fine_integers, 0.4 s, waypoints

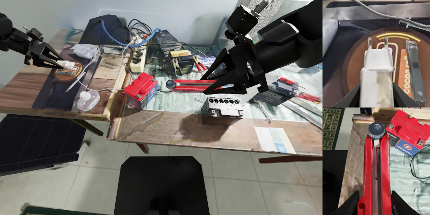R 389 -90 202, 1 69 -73, 100 -1 1, 35. L 622 450 61, 6 -65 -76, -100 -2 -7, 33. Base. Camera 217 26 399, 49 -3 -87, -1 -100 2
38929,-8973,20202,-17905,-17761,-7181,3519,62179,45017,6146,18290,-18345,7457,3312,0,0,0

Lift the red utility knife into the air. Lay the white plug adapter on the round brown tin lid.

38936,-8863,20210,-17874,-17840,-7155,0,62419,44818,6121,18288,-18349,7484,0,-1,-6,-3
